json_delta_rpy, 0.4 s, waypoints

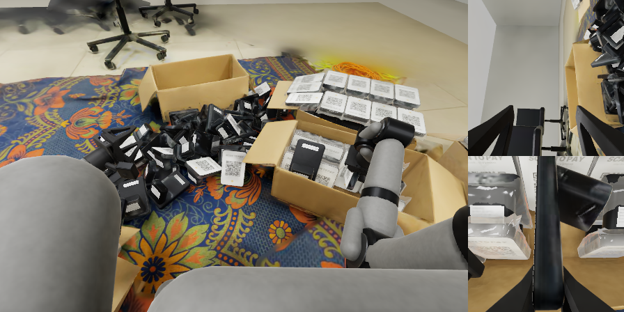R 540 -330 228, 34 -17 -92, -44 -90 0, 19. L 554 338 342, 81 -58 3, 3 -2 -100, 56. Base. Camera 64 61 779, 69 0 -72, 1 -100 2

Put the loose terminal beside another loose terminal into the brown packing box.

{"right": {"position": {"x": 0.4, "y": -2.4, "z": -12.6}, "rotation": {"roll": -0.5, "pitch": 0.2, "yaw": 0.1}, "grip": 0.00}, "left": {"position": {"x": 0.1, "y": 0.0, "z": 0.3}, "grip": 0.63}, "base": {"forward": 0.0, "left": -0.1, "turn_left": 0.0}}
